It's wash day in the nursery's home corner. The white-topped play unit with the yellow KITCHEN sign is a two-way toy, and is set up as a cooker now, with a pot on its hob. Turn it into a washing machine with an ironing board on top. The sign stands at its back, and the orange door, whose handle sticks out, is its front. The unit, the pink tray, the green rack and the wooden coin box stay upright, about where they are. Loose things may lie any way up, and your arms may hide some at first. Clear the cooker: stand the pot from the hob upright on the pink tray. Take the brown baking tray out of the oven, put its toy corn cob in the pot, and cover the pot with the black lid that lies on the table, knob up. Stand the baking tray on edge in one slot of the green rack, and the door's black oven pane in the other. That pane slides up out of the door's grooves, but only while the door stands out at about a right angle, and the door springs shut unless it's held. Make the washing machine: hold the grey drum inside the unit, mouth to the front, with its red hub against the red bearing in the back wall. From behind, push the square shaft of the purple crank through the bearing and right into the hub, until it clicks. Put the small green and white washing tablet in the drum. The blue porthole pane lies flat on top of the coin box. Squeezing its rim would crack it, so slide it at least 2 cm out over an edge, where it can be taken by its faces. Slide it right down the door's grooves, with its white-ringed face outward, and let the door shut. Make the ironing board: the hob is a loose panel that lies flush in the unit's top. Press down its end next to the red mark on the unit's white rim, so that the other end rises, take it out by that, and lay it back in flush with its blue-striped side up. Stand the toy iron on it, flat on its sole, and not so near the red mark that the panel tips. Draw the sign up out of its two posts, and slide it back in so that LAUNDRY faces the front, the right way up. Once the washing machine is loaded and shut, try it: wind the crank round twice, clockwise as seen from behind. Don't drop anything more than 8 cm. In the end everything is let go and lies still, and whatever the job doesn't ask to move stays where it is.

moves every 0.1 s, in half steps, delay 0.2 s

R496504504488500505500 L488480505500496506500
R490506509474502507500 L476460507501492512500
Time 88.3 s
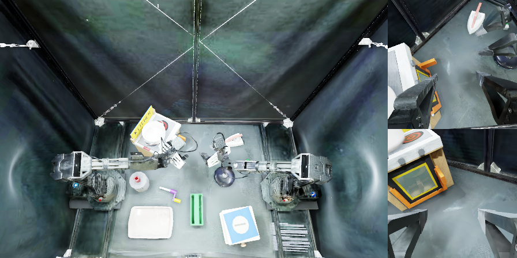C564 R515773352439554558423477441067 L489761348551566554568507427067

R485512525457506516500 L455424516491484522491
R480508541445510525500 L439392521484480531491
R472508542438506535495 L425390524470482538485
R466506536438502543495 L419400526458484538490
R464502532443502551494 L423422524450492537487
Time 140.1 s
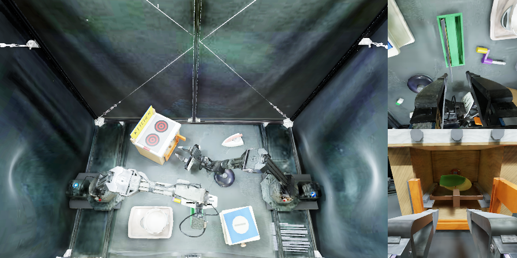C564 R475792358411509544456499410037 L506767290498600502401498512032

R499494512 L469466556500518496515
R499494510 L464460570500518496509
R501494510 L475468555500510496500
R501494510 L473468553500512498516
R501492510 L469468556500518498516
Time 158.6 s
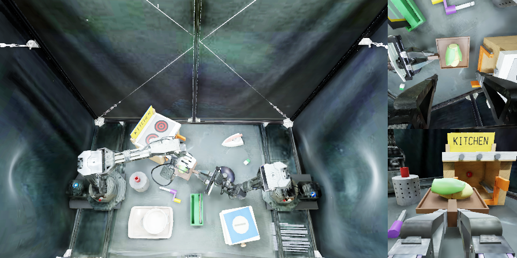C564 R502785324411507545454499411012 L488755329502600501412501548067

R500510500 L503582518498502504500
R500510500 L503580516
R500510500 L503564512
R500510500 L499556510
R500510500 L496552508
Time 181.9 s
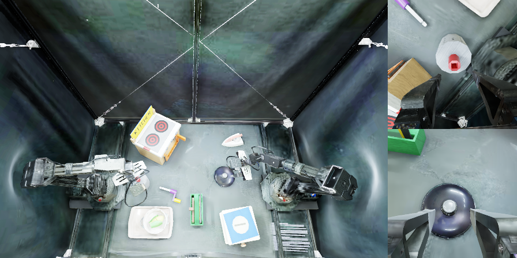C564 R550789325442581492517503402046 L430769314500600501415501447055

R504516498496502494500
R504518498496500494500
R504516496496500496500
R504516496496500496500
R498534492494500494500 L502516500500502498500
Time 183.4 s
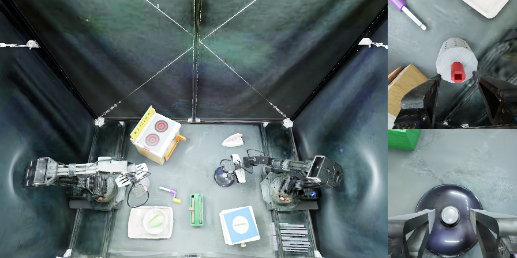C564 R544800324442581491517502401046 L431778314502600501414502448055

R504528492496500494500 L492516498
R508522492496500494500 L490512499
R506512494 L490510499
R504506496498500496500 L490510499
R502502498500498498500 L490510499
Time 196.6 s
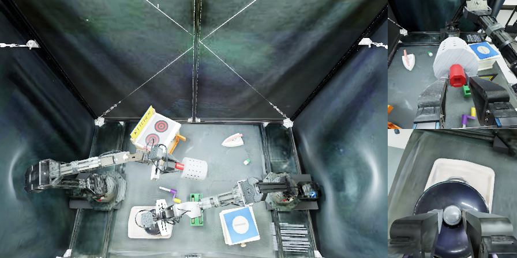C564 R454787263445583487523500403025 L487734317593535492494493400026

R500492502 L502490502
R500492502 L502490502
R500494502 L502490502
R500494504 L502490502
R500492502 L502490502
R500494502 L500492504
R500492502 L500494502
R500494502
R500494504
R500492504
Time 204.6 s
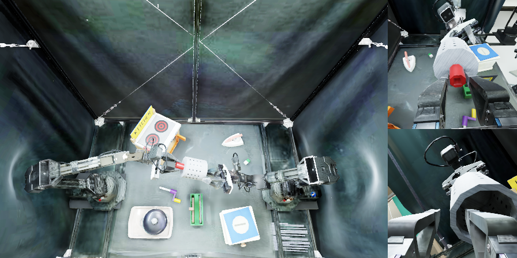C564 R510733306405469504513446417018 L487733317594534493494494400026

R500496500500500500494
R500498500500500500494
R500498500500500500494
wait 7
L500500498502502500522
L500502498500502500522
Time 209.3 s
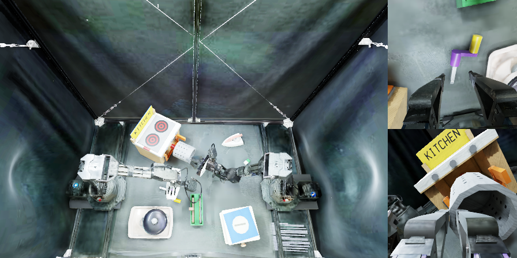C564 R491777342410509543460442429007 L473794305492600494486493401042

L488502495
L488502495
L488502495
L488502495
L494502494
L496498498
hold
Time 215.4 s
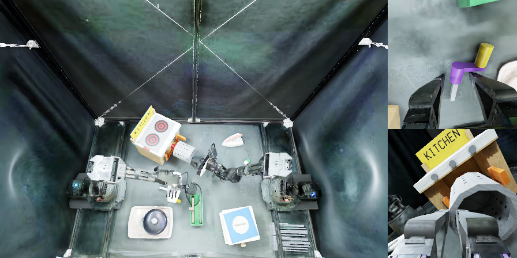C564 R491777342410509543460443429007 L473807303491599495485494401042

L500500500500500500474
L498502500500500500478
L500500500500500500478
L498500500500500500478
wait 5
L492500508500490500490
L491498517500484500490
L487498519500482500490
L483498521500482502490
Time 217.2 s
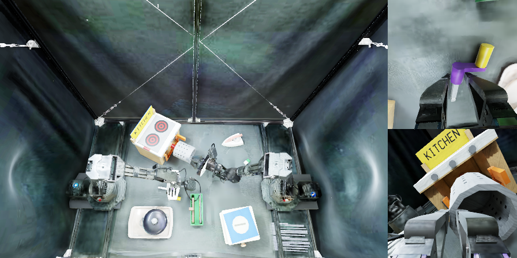C564 R491777342410509543460443429007 L471807306491599494497493400023

L492496508500494500513
L492496508
L494496508
L494496508
L494494508
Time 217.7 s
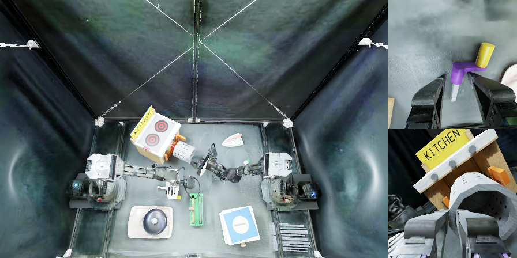C564 R491777342410509543460443429007 L471807307492599493500493400037

L494496508502502502500
L496498506504508506500
L496500506508512508500
L500502502508516508500
L502504498508518508500
L502504498508520508500
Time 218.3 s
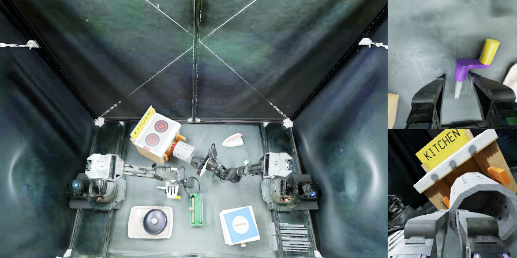C564 R491777342410509543460443429007 L469806309488599497496497400037

L504504498504514506500
L504502498502508504500
L502502500
L504502500
hold
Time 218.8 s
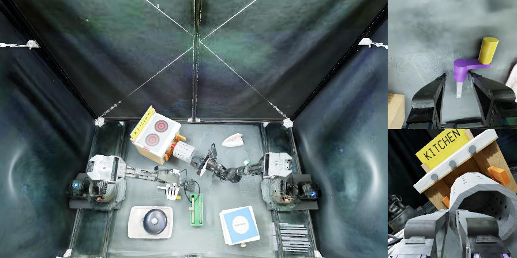C564 R491777342410509543460443429007 L469807309485599501488500401037

L504502498
L504502498
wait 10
L500502498504500500500
L502502494506502500500
L504504492506502500500
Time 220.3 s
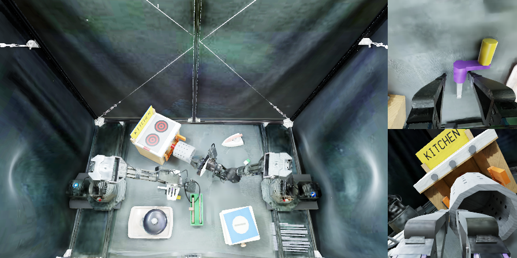C564 R491777342410509543460443429007 L470807308485599503487500401037

L504506492508502500500
L504504496
L504502498
L502500502500498498464
L502498502500496498464
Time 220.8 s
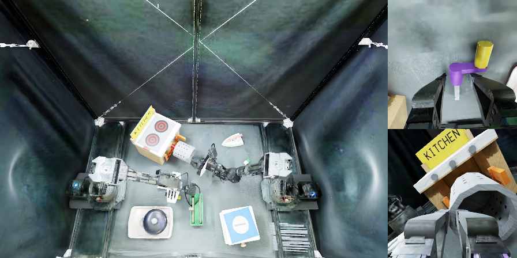C564 R491777342410509543460443429007 L470808307485599507484505401037

L500500500500496500478
L500500502500496500480
L500500502500496498480
L500500500500498498480
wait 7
L498470502
L498440502
L500414502
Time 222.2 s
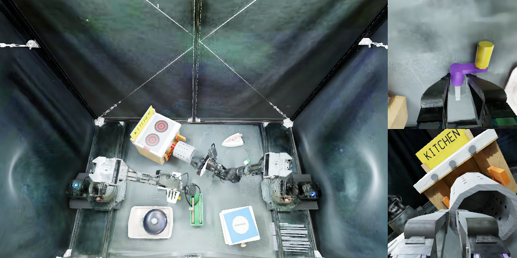C564 R491777342410509543460443429007 L470807307485599507484505401021

L504404502
L473396515496492500490
L442388531492488500490
L414388545490484501490
L392396550488484501490
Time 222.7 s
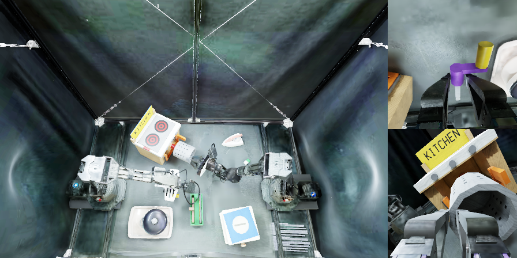C564 R491777342410509543460443429007 L466788308484599505486503401021

L380406544484484501490
L376412539482486497490
L370424539479484489490
L368434539477484481490
L382452544482478471490
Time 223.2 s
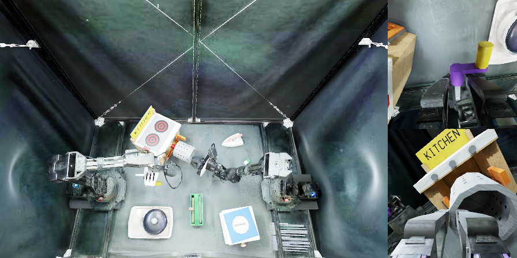C564 R491777342410509543460443429007 L442766317488599493495492400021

L396468547486474467490
L417486550494468464490
L429496552498462466490
L437502551501452472490
L441506551501446474490
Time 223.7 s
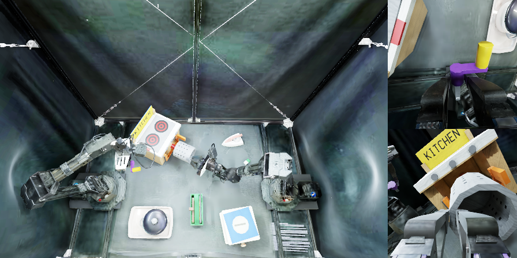C564 R491777342410509543460443429007 L421758329517598488509486401021

L440510547499438476490
L440512543497434478490
L444516535491430478490
L448516531489428477490
L457518526482428471490
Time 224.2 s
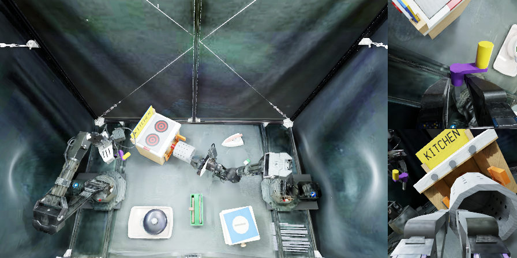C564 R491777342410509543460443429007 L407758339536593503550484415021

L465516522480428467490
L479516523478432459490
L489514527478434453490
L502510538479440445490
L510506546481444439490
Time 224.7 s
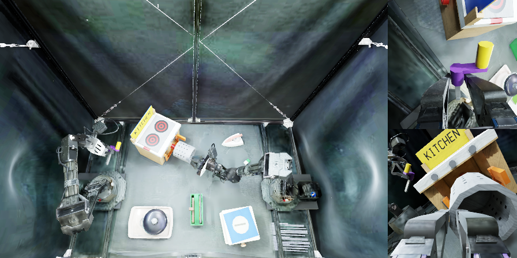C564 R491777342410509543460443429007 L400760345552584517579461453021

L515502561487450435490
L518498571490452430490
L514498585496452428490
L511498596500452428490
L502512608500448432490
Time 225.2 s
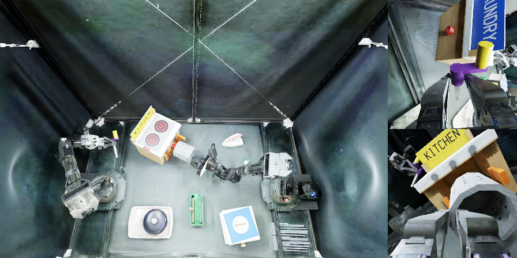C564 R491777342410509543460443429007 L403760356573560533567428482021

L494526612501444436490
L484558609491438444490
L479584601484436453490
L478606577474442467490
L483616557471450479490
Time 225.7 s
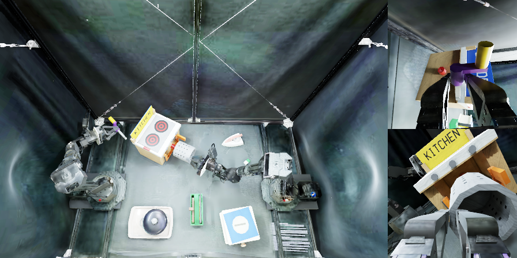C564 R491777342410509543460443429007 L401768382570524567528404505021

L496592540479470487490
L512568531488486493490
L511536517496496496490
L505514510
L498504502
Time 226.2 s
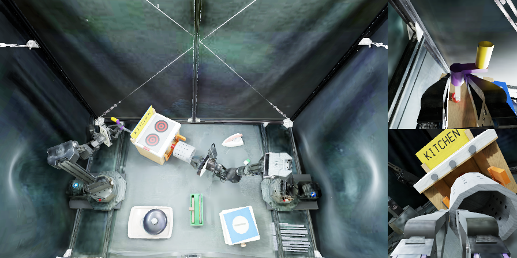C564 R491777342410509543460443429007 L401785392558528577517404523021

hold
hold
hold
R484498509498500502494 L510500503
R471498518 L518502507504498496490
R457496526496500504494 L530504508504500496490
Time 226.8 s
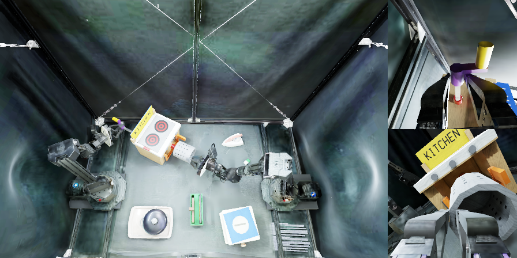C564 R491777342410509543460443428007 L401785393557528577516404522021

R453502528496502504494 L534504506504502496490
R453504528496502504494 L534504504504502496490
R453506526 L532504504504502496490
R451504527496500502494 L532504504504502498490
R451504529 L532504504504502498490
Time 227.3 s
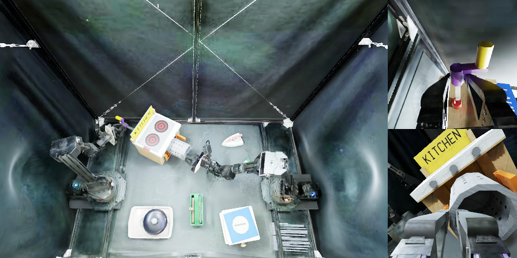C564 R482776347410507543461440430007 L407786395558523578514403519021

R451502527 L528502501
R451504527 L524500497
R451504525 L520500491
R453506524500500502494 L519502487
R455504524500500504494 L517504485
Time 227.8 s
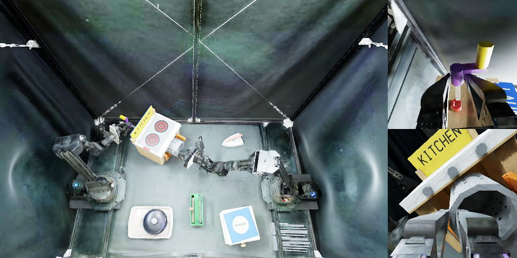C564 R473777352410508543462439431007 L412786396559521578514402516021

R457504522500500506494 L517502485
R471504516 L513502485
R475502513 L513500485
R475502515502500504494 L511500485
R475500515 L513500485
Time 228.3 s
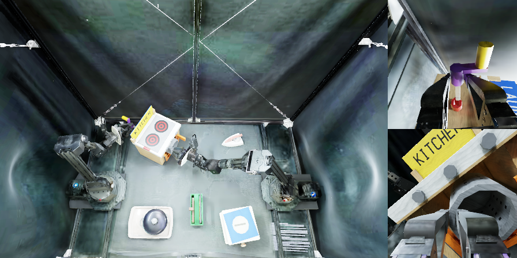C564 R466778355410506543463439430007 L414786395559522578513402517021

R479500515 L509498487
R479498513 L507498490
R481500511 L503498490
R481500511500500504494 L505498490
R481502513 L504496492
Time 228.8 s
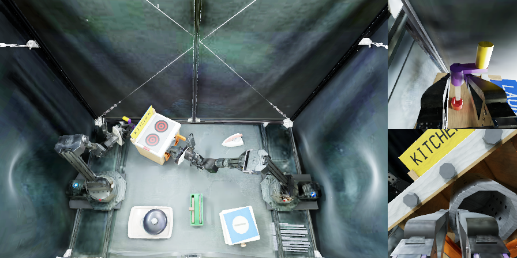C564 R462779357410505543464439430007 L415787394559522578513402517021

R485500513 L504496492
R489494511 L504496492
R492496506 L503498490
R494494504 L504498492
R494496504 L504500492
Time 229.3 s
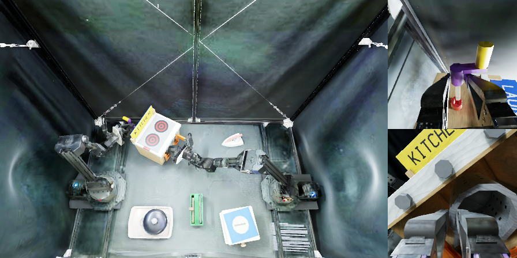C564 R460780358410504543464439429007 L415786394559522578513402517021

R494496504 L504500494
R494496504 L504500494
R494494504 L504500492
R494496504 L502500492
R494494504 L502500494
R494496504 L504500494
R496496504 L502498494
L502500494
R500498504 L502500494
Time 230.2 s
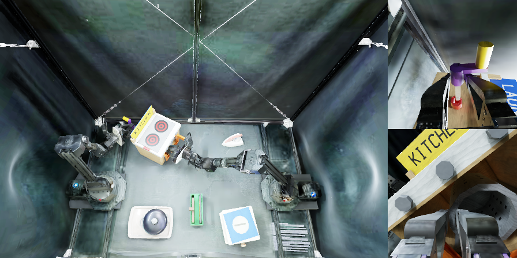C564 R459779358410503543465439429007 L416786394559522578513402517021

L502500494
L502500494
L502500494
L502500494
L502500494
L502500494
L502500494
L502500494
L502500494
L502500494
L502498496
hold
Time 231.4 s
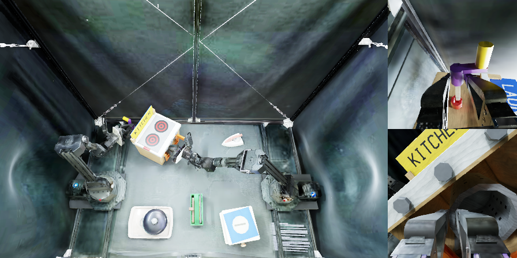C564 R459779359410503543465438430007 L416786394559522578513402517021

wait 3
L502500500
L504502498
L506504498
L506506496
L504508498
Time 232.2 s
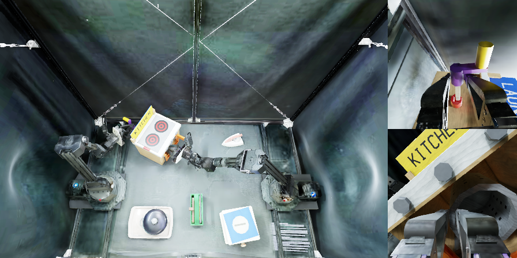C564 R459779359410503543465438430007 L416786393559521578514402516021

L500508498
L498508500
L500508498
L498508500
L500508500
L500508498
L498506500
L500506498
L498506500
L498508498
L498506500
L498508500
L498508500
L498506500
L498506500
L498506500
L498508500
L498508500
L498508500
L498506500
L498506500
L498506500
L498506500
L498506500
L498506500
L498506500
L498504498
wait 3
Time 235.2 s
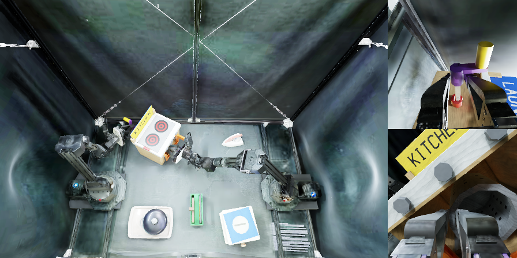C564 R459779359410503543465438430007 L417787393559521578513402517021

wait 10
L502498498
L506500498
L510500495
L512498497
L512500495
L514498495
L516500493
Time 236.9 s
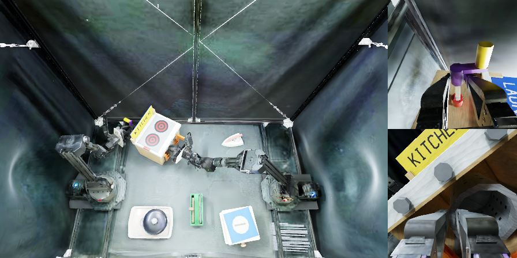C564 R459779359410503543465438430007 L417787392558522578512402518021

L520500491
L523498489
L525498487
L529496484504506500490
L527496487508504498490
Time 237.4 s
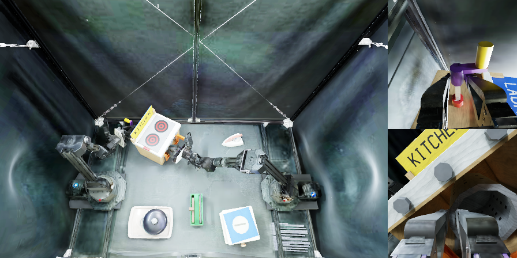C564 R459779359410503543465438430007 L419787392557522579512402518021

L518498491506502498490
L512498493
L508498496
L508498496
L508498496
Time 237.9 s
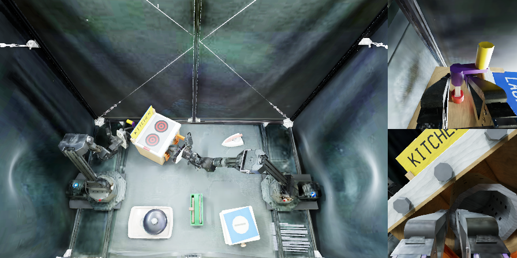C564 R459779359410503543465438430007 L422787390558520579512402516021

L508498498
L508498498
L508500496
L508500496
L508498498
L506498498
L508498498
L506498498
L506498498
L506498498
L506498498
L506498498
L506498498
L506498498
L506498498
L506498498
L506498498
L504498498
L504498498
L504498498
L504498498
L504500498506502498490
L506500498510502495490
L508502498504502498490
L506502498496500502490
L510502495490500507490
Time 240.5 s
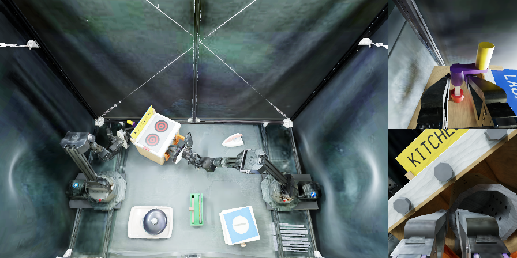C564 R459779359410503543465438430007 L423787390559516579510401512021

L506500496488500509490
L506500496496500504490
L506500496504498498490
L510498495510500495490
L510500495512500493490
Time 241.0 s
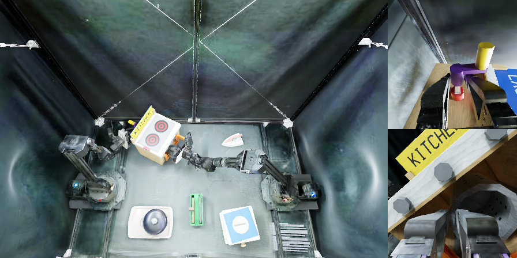C564 R459779359410503543465438430007 L424787389559520578512402516021

L508500496504500498490
L508500496496500502490
L510502493490500507490
L510502493488500509490
L508500496496500504490
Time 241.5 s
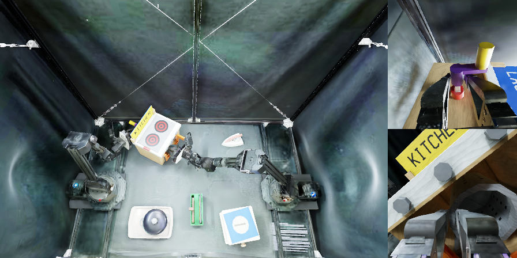C564 R459779359410503543465438430007 L426787388559519578511402515021

L506500496504500498490
L510500493510502495490
L510500493512502493490
L512500493504502498490
R498496498 L510502493496500502490
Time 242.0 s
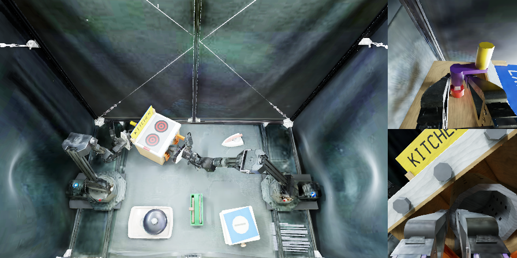C564 R459779359410503543465438430007 L428787387559517579511401513021

L512500493490502507490
L510502495488500509490
L510502495496500504490
L512500491504500498490
L512500493510502495490
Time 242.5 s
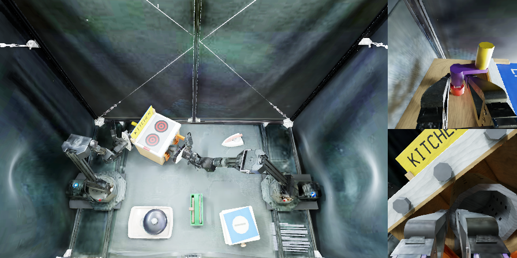C564 R459779359410503543465438430007 L429787387558522578513402517021

L514498493512502493490
L514500491504504498490
L514500493496504502490
L508500496496502504490
L510500493
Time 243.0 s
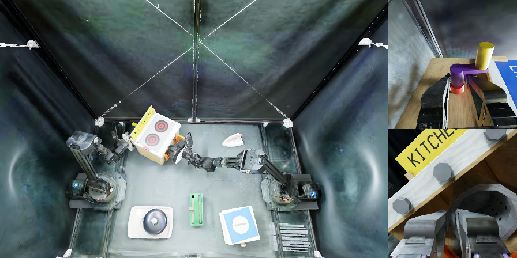C564 R459779359410503543465438430007 L430787386559517579510402514021

L510500495
L510500493
L510500493
L510500493
L510498493
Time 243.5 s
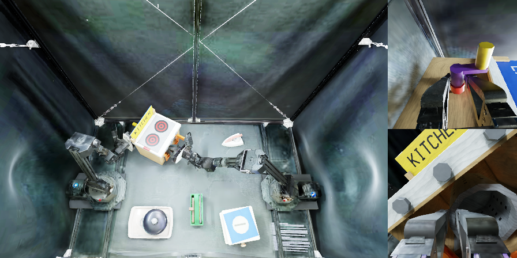C564 R459779359410503543464438430007 L431787386558519579511402515021

L510498493
L512500493
L512498493
L512498493
L512498493
L510500493
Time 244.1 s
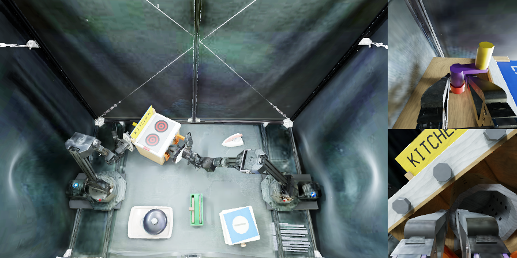C564 R459779359410503543465438430007 L431787386558519579511402515021

L510500493
L510500493
L512500493
L512500493
L512500491
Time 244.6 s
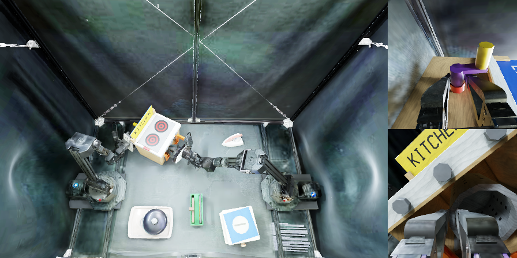C564 R459779359410503543464438430007 L431787386558519579511402515021

L512500491
L512500491
L514500491
L514500491
L513500489
L514500491500506502490
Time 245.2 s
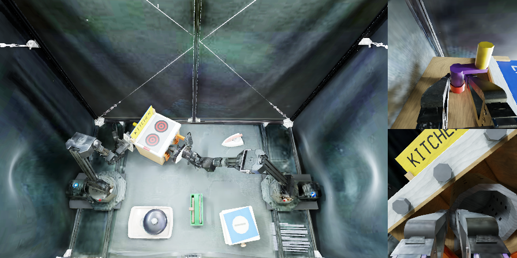C564 R459779359410503543464438430007 L431787386557519580511402515021

L514500491
L516498491500506500490
L515498489500506500490
L515500489500506500490
L515500489500506502490
